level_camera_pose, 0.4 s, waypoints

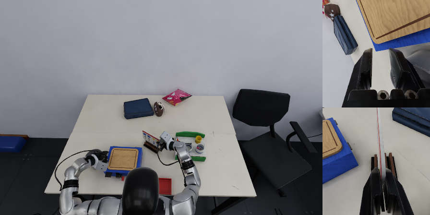R -7 886 491, -75 47 47, 54 1 84, 4. L -307 892 410, 43 64 63, -36 77 -53, 24. Camera 1008, 1 75 66, 100 -1 0
R498722373425547547554501584004 L423723352543564563464577447024

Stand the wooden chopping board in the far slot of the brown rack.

R499723372425546548554501584000 L423724353543564564464577447024
